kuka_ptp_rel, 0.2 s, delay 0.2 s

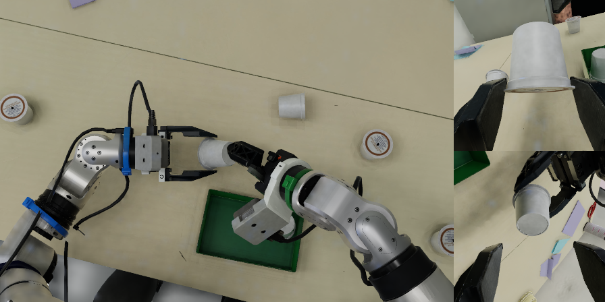R joints -81 -67 66 -14 -3 -20 44, 289 -15 166, 27 65 -71, 13 71 70, 61. L joints -22 35 -17 10 -26 -14 -56, 296 45 102, 31 -95 -8, -92 -29 -25, 51. Camera 133 -35 846, 23 7 -97, 31 -95 0

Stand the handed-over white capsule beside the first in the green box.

R: PTP_REL {A1 0.02, A2 0.04, A3 0.02, A4 0.07, A5 -0.07, A6 -0.01, A7 -0.03}
R: GRIP(61.4)
L: PTP_REL {A1 0.01, A2 0.00, A3 0.02, A4 0.05, A5 -0.01, A6 -0.12, A7 -0.06}
L: GRIP(40.4)
